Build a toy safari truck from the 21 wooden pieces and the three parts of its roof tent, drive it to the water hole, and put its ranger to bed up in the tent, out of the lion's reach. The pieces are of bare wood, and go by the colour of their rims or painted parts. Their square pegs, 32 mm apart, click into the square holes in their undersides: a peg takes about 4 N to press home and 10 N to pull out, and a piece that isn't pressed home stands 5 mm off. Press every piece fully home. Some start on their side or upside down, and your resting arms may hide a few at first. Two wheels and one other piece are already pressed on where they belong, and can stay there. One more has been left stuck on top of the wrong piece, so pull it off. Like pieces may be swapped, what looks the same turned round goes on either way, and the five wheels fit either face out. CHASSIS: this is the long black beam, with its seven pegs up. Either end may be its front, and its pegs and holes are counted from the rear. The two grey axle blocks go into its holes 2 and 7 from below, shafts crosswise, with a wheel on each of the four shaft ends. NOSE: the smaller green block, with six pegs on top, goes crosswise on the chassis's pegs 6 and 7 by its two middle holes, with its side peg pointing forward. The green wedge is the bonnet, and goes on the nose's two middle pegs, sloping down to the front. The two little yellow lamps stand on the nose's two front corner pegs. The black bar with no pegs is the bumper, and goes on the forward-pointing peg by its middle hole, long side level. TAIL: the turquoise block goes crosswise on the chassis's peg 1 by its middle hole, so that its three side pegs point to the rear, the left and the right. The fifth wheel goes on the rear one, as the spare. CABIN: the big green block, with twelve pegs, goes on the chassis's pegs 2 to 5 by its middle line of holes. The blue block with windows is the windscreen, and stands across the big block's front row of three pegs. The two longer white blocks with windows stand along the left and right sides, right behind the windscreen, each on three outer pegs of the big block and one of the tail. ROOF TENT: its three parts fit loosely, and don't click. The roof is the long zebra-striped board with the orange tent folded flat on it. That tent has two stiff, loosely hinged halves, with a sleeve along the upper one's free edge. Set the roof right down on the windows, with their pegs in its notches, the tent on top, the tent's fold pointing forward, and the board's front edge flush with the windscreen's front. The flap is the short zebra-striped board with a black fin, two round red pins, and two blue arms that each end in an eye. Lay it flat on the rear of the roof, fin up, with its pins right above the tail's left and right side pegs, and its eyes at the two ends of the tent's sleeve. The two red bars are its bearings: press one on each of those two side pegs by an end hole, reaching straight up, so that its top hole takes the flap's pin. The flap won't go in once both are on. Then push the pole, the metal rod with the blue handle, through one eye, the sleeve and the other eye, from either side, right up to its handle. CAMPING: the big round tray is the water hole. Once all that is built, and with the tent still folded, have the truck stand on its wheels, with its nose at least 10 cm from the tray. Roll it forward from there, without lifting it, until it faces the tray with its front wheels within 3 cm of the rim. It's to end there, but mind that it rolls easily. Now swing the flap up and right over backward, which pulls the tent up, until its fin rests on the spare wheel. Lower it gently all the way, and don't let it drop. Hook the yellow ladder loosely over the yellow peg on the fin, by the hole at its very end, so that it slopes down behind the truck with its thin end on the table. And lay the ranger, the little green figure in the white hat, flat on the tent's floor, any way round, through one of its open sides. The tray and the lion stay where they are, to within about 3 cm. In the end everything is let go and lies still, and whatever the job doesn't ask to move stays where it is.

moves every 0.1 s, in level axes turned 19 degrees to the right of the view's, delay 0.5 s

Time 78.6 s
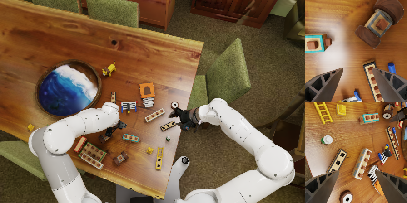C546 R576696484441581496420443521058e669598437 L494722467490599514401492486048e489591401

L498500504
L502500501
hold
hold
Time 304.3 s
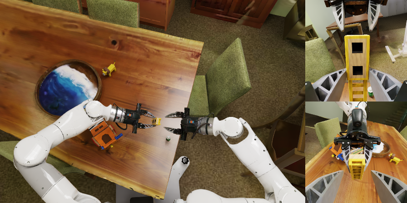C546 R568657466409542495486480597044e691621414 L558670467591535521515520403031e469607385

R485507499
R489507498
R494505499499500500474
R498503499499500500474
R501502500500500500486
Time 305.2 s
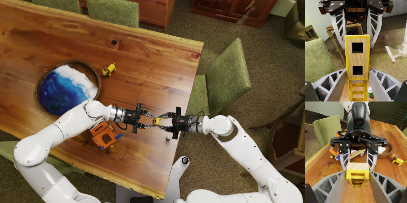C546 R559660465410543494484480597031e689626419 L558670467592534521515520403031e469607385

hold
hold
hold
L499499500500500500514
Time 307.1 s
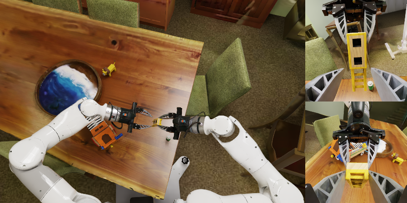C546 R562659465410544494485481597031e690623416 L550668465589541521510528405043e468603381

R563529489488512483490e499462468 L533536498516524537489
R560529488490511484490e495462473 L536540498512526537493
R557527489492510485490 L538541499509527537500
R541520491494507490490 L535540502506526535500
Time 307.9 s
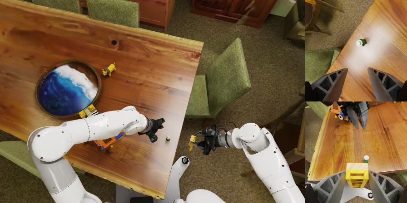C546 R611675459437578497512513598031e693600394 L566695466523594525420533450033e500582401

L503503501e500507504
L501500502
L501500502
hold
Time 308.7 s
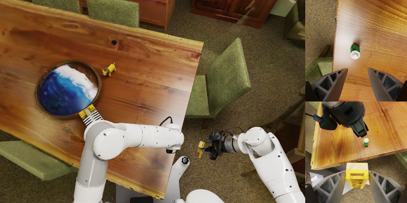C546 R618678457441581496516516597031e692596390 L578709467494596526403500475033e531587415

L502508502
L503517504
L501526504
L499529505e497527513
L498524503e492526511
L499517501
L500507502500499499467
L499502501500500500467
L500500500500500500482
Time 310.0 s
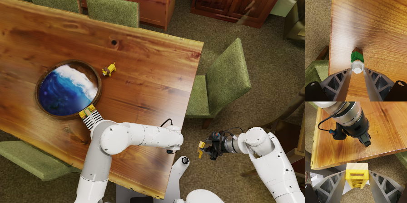C546 R618678457441581496516516597031e692596390 L578722469494596526403500475012e531597419

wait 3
L500492500
L500483500
L498466498501496497490
L496453497502492495490e471477488
L487442493504487491490e455471479
L480438486505483487490
L469441480505481485490
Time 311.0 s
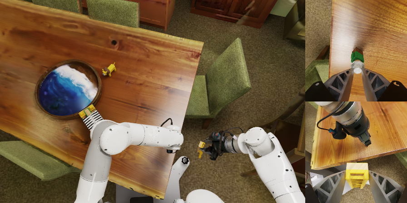C546 R618678457441581496516516597031e692596390 L578716469494596526403501474012e527593417

L464447475505480483490
R491503501499500499490 L457454472504479482490
R481505502498500498490 L454458471503478481490
R459509499497501494490 L449464469502478480490
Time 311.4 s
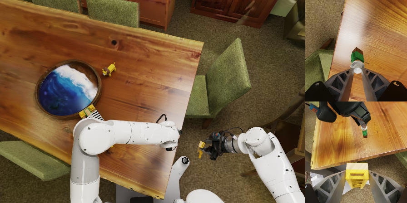C546 R618678457441581496516516597031e692596390 L570693466502595532413517454012e509584406

R443513498496502491490 L447469469502478479490
R431514489495500490490 L445473467501477478490
R428514485495501489490 L445475467500477477490
R457505490497501494490 L469487480500487486490
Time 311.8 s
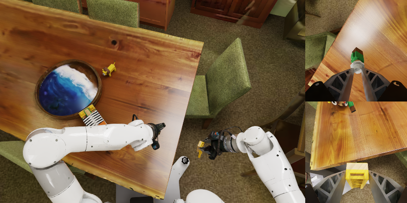C546 R614680458443582496517517597031e692601396 L554675457513591539436538434012e485581384

R443513489496504488490e432388557 L468490481500488485490
R417521477493504483490e393375580 L451486471498482479490
R390528468493506481490e356365594 L439486467498477473490
R362535458493509477490e315354604 L436489465498478472490
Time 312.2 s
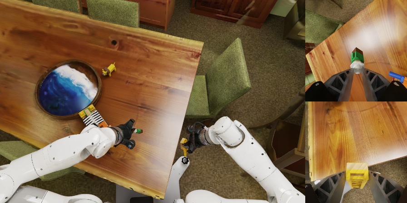C546 R593685455453588492522521595031e692614411 L531662444526584548476554419012e465599350

R354546439492506469490e278334608 L434496465497478471490
R362556424494501457490e246308599 L433503464496479471490
R373570411500498450490e224285579 L438516466494480470490e528505464
R385580402506498445490e210271552 L440526468492481470490
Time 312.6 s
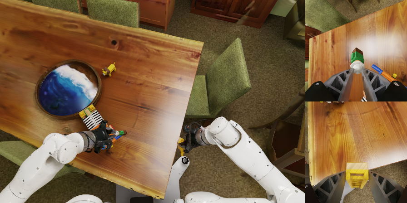C546 R588684458447585498529520594031e689618416 L512658433537577553510553416012e466629326

R399589398513501445490e206266521 L454544476492484473490
R414592399520504448490e212271488 L467559484493486475490
R439585408523506456490e240276459 L487557495494491482490e501486492
R457569420524507467490e277283436 L498550502496495489490e494479495
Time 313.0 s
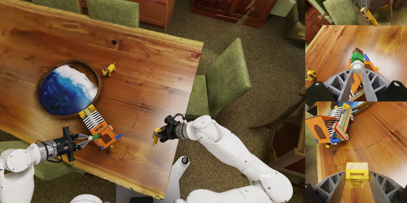C546 R546682455432573497539539584031e669636436 L483661417552560561558529424012e479649311

R475544447518504480490e336284432 L504534503497499495490
R485521475507500492490e397280442 L503524502
R493507502e434269455 L502510502
R498502504e443267459 L501503500e499494499
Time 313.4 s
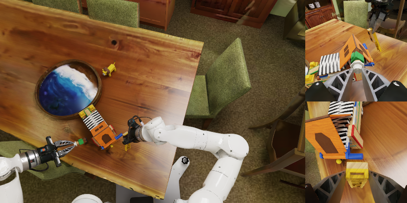C546 R518699438453588505551523583031e634642452 L472679412557549567574505433012e482647306

Re443267459 Le499494498
Re443267459
Re443267459
Re443267459
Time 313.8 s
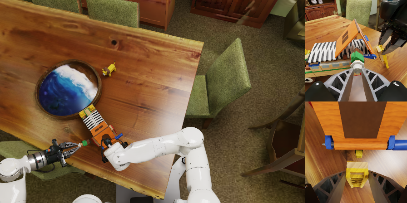C546 R511710426469593520556500583031e603648449 L473690413558548566575499434012e481643305

R498499500499500499490
R498499501499500497490
R498497503499500497490
R498498502
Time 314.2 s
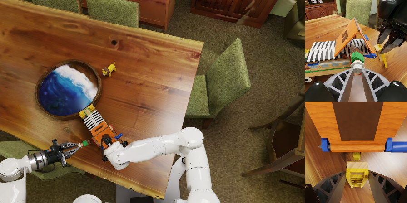C546 R511710426469593520556501583031e602648449 L473690413558548566575499434012e480642305

R498499502
R498499502
R498500502
R498500502e500506498
R498500501e500506498
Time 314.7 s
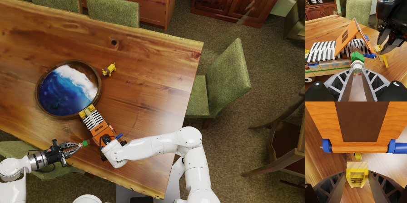C546 R510710426473594518556500583031e601647449 L473690413558548566575500434012e480642305

R498500501
R497500502
R497500502
R497500501
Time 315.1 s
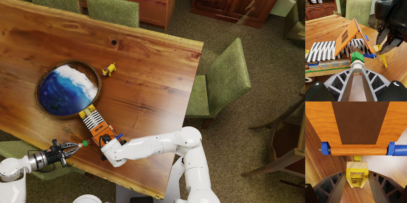C546 R510710427473594519556500583031e600647448 L473690413558548566575500434012e480642305

R498500501
R498501502
R497501502
R498500501
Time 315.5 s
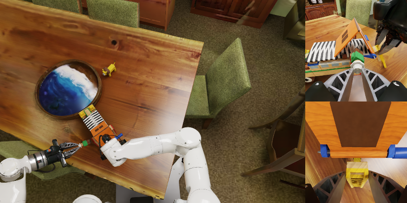C546 R509711427473594519556500583031e600648448 L473690413558548566575500434012e480642305

R498500500
R498501501
R498501502
R498501501
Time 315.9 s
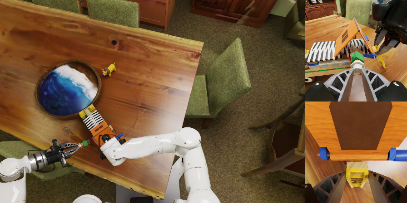C546 R508711428473594519556500583031e600648448 L473690413558548566575500434012e480642305

R498501501
hold
hold
hold
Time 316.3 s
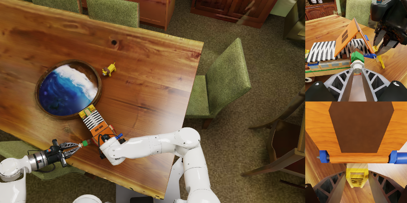C546 R508711428472594519556500583031e599648448 L473690413558548566575500434012e480642305

hold
R500500500500500500514
R500500500500500500514
R500500500500500500510
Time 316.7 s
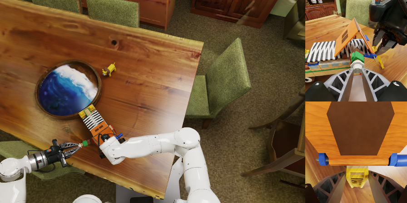C546 R507712428472594519556500583031e599648448 L473690413558548566575500434012e480642305

hold
hold
hold
hold
R501493499 L505502505
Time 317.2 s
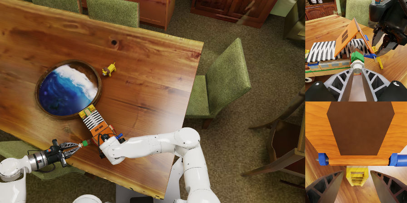C546 R507712428472594519556500583044e599648448 L473690413558548566575500434012e480642305

R502486498 L509504510
R502478499 L514506514
R504474499 L516506516
R512475505 L517506516e493491505
R520479509 L517506516e492491506
R529483512 L516507515
R534485514 L515506514
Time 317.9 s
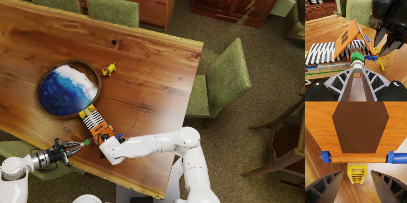C546 R508707427473595518556500583044e600645449 L476691417558548566575500434012e479641306

R528488512 L513505513
R519490508 L512505511
R509495503 L510507509
R503497502 L508509508
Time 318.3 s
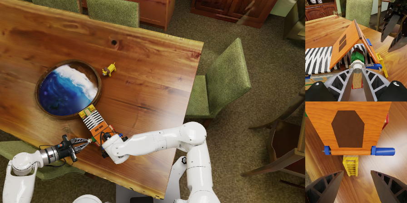C546 R516699430473595518556500583044e605637453 L482693424558548566575500434012e477639308

R501498500 L505506504
R500499501 L502502500
hold
hold
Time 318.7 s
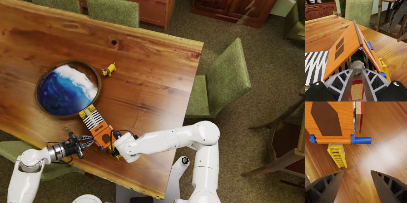C546 R524696433473594518556500583044e614634456 L487696429558548566575500434012e475639310

hold
hold
L499500500500500499514
L500500500500500499511
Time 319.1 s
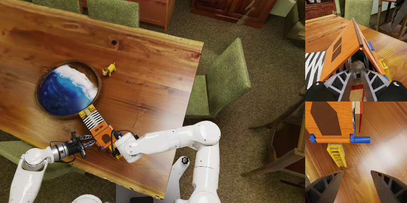C546 R525696433472594518556500583044e615634456 L488697430558548566575499434012e474638311

L499501500500500500508
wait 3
L495498495
L490495489
L483492482
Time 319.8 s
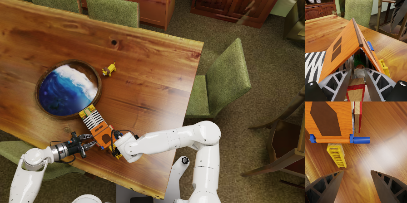C546 R525696433472594518556500583044e615634456 L488697430558547566575499434021e474638311

L478490477
L476488475
L476487475
L480489480
